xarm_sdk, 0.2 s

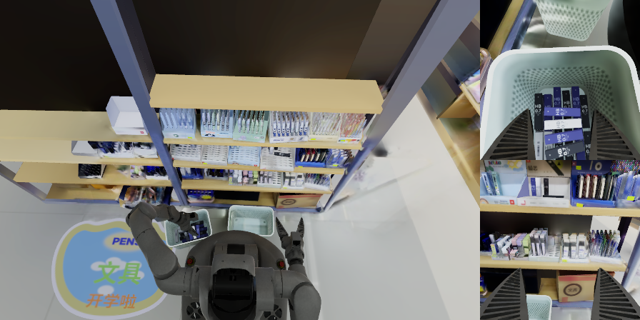R 338 -270 539, 93 -2 -37, -1 -100 4, 117. L 413 271 142, 8 -31 -95, -97 -23 -1, 99. Camera -109 -12 1783, 54 0 -84, 2 -100 1
right.set_servo_cartesian([337.5, -269.8, 538.8, 174.2, -68.4, 4.8])
right.set_gripper_position(825)
left.set_servo_cartesian([413.4, 270.9, 141.7, -179.7, -19.0, -76.7])
left.set_gripper_position(701)

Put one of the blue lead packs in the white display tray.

left.set_servo_cartesian([412.0, 266.7, 125.5, -179.9, -19.6, -76.8])
left.set_gripper_position(716)
